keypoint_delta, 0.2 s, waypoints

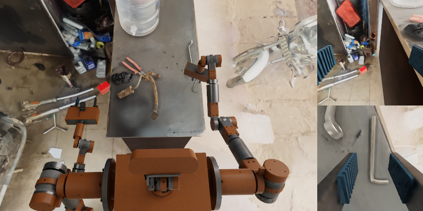R 239 1192 605, 7 99 15, 92 0 -39, 36. L -396 1167 460, -4 39 92, 100 3 3, 88. Camera 1246, 1 94 35, 100 -1 0

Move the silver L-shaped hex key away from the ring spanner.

R498543500508500500497500499 L500502499501499499501499499
